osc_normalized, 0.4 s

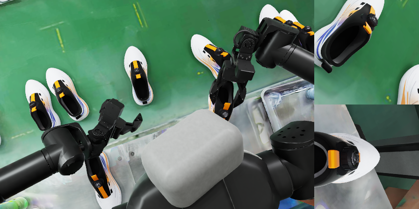R 197 -227 186, -62 36 -70, 51 86 0, 61. L 314 93 138, 42 -51 -75, -77 -63 0, 92. Camera 143 44 1113, 14 -5 -99, -34 -94 0

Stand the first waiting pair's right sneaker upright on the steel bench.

[-0.076, 0.089, -0.044, -0.012, -0.006, 0.172, 0.56, 0.028, -0.064, -0.021, 0.007, 0.009, 0.191, -1.00]
